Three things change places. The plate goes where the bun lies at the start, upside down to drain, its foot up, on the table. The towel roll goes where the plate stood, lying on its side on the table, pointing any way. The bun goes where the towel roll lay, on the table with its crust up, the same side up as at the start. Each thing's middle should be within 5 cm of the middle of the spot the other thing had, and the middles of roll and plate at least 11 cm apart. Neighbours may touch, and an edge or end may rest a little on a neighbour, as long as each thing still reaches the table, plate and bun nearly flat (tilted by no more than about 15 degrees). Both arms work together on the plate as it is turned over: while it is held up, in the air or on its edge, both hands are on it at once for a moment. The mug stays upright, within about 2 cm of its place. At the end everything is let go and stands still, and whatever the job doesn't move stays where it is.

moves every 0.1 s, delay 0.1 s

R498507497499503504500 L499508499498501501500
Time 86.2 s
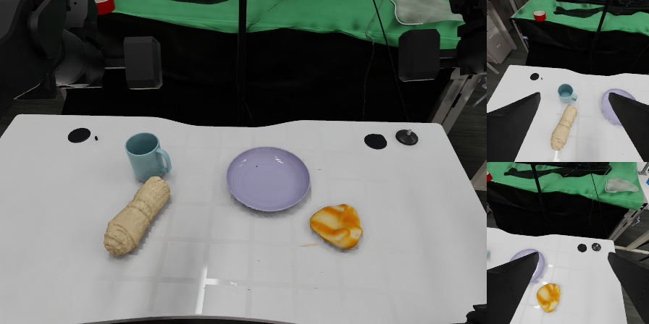C547 R570575367494564577600499509086 L447578363498564577600501502086

R495513494497505508500 L498516498496503503500
R490529488494511517500 L495536496490506506500
R487540483492516524500 L493550495487509508500
R483553478490522529495 L491564493483511508500
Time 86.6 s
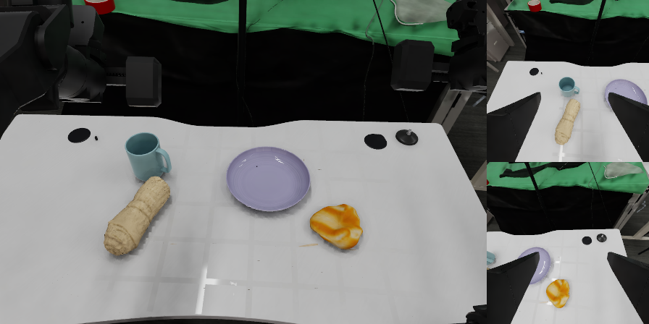C547 R567586362492568572598519493086 L445591361499573568600507493086

R482555477489524530495 L490570492482513508500
R481558476488525530495 L490572491482514506500
R482557476487525529500 L491572491482514505500
R481557475487526528495 L492568492484513502500
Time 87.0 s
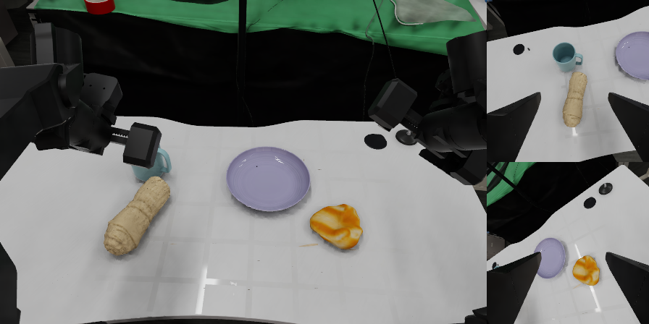C547 R560608352488577563575548455078 L441619357505588548596510473086

R481559475486527526500 L494564494485512501500
R481559477486527523500 L496557497486509498500
R482559478486526521500 L499550500488506497500
R487555486487519512500 L501536502491502497500
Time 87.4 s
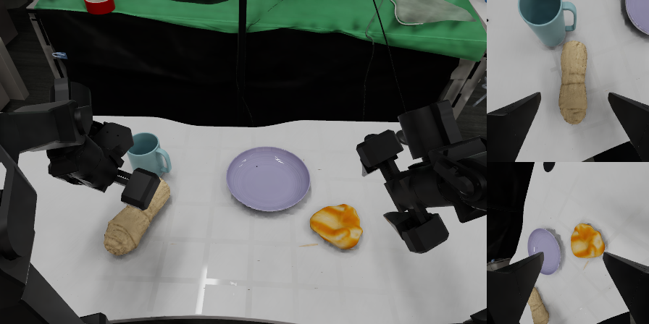C547 R554634342487585550531552420075 L440644354513595527591500459086

R491551494488512505500 L501524503494501498500
R496537501491505500500 L501511502497500499500
R498526503494502499500 L500504501
R499512503497500498500
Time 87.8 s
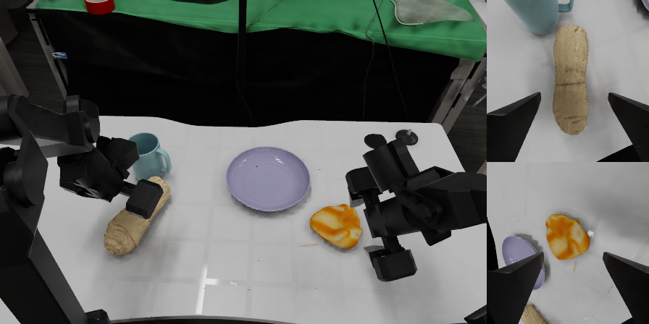C547 R553647341490590542524543413075 L440649354514596523591497459086

R498503502
hold
hold
hold
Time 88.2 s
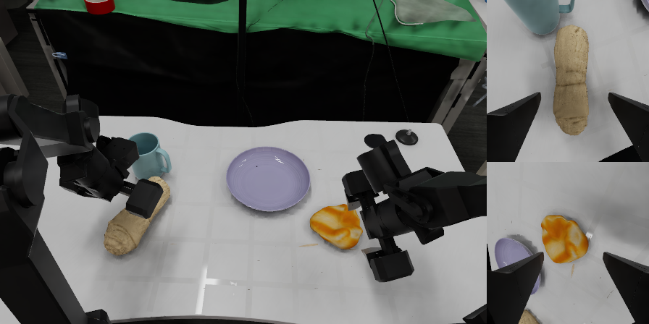C547 R552648342491591541525542413075 L440649355514596523591497459086

R499504503 L501509503
R498510505 L501518506
R498518509500502501500 L503529509
R497524511 L504535511
R497520510 L504532509
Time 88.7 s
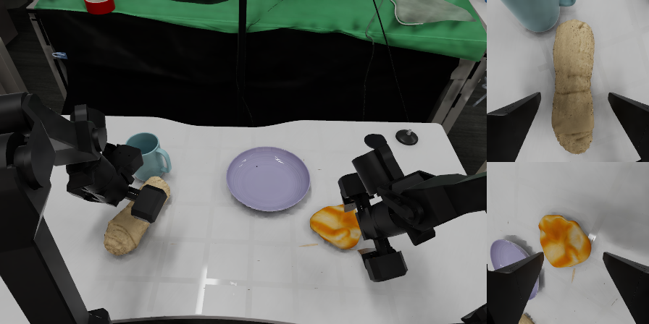C547 R551655345491591541523542412075 L441659358514596523591497459086

R497515507500501501500 L503525507
R499507504 L502513503
R499502501 L500505501
hold
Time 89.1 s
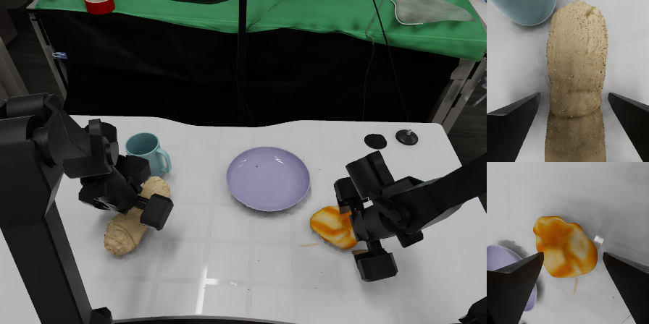C547 R551659347491591541522542412075 L442666359514596523591497459086

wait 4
R500501501500500499500
R499503502
R499503502
R500503502
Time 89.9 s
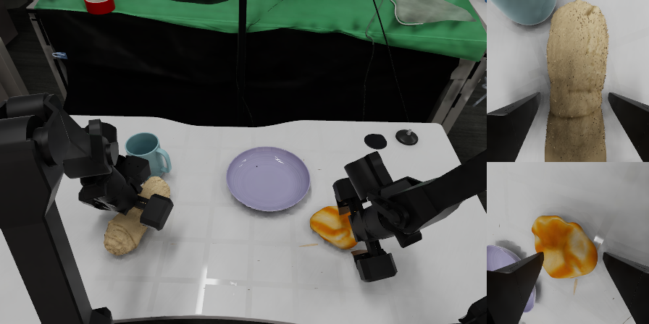C547 R551660347491591541523542412075 L442666359514596523591497459086

R500504502
R499503502
R500503503
R500504502
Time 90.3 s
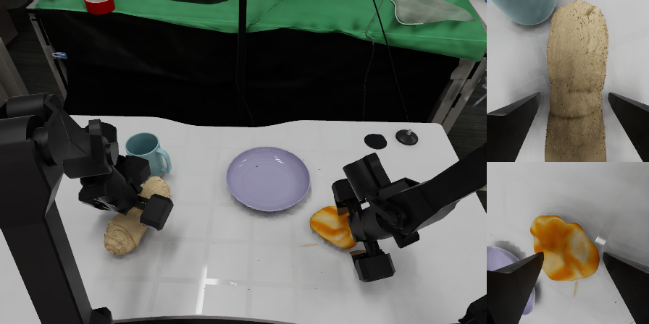C547 R550661347492591541522542412075 L442666359514596523591497459086

R499503502
R500500500
R500500500
R500500500
R500499499
R501498499
hold
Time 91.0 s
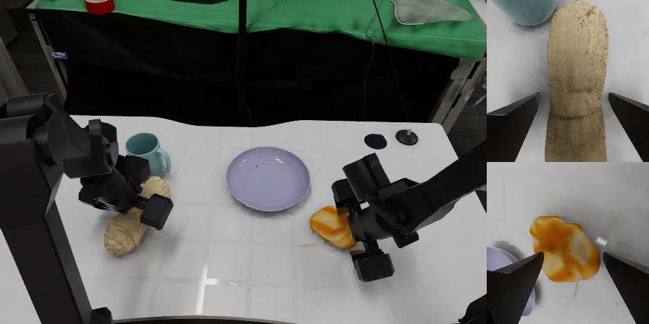C547 R551661347492591541522542412075 L442666359514596523591497459086

hold
hold
R500500499500500500494 L500500500500500500494
R500501498500499500494 L501499500500500500494
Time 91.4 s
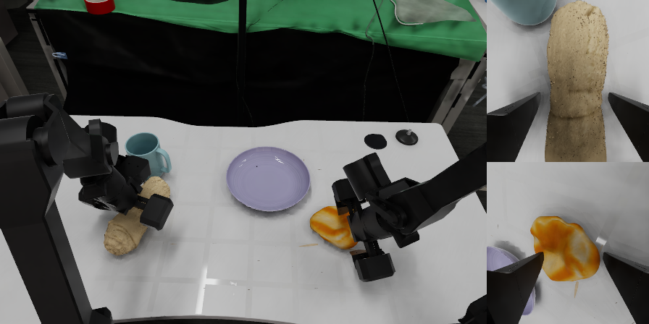C547 R551661347492591541522542412069 L442666359514596523591497459080

R500502498500499500488 L500499500500500500488
R501503498500500500488 L500500500500499500488
R501503498500500500488 L500500500500500501488
R501504497500500500488 L500500500500500500488
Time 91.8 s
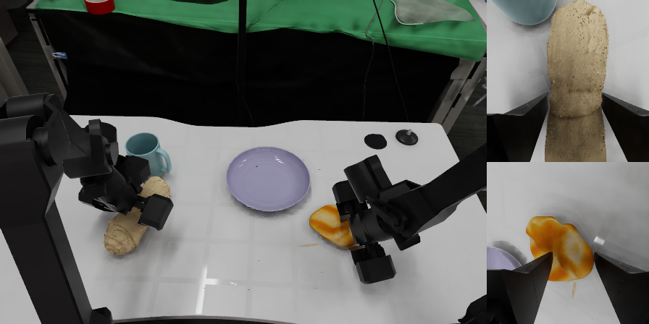C547 R551661347491591541523542412053 L442666359514596523591497459064

R500503498500500500488 L500500500500500500488
R501502499500500500488 L500500499500500500488
R500501498500500500494 L500500500500500500488
R500500499500500500488 L500500500500500500488
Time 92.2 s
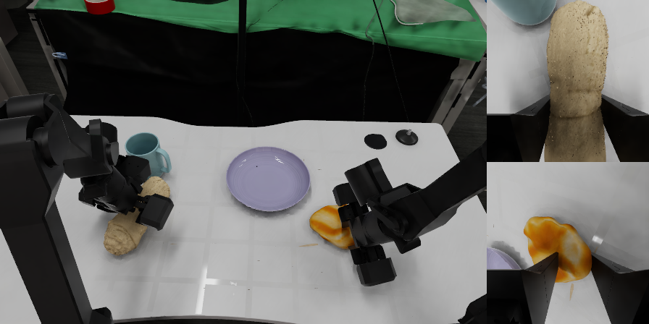C547 R551662346491591542523542412034 L442666359514596523591497459046

R501500499499500499488 L500500500500500500488
R500499500500500500494 L500500500500500500494
R500500500500500500488 L500500500500500500488
R500500499500500500494 L500500500500500500494
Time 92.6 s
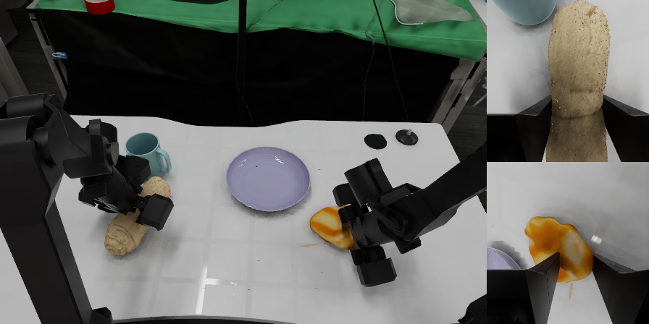C547 R551662346491591541523542412032 L442666359514596523591497459045

R500500500500500500494 L500500500500500500494
R500500500500500500494 L500500500500500500494
R500491500501500501504 L500493500500500500504
R500482500503500501500 L500486500
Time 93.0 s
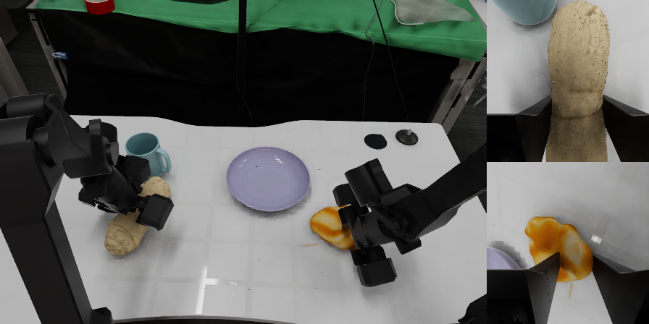C547 R551661346491590542523543412032 L442665359514596523591497459045

R493468501505498502500 L499467501
R488459502507496503500 L497453501501499501500
R465466505504487502500 L484445499504493502500
R444478507500480500500 L472444497506488504500
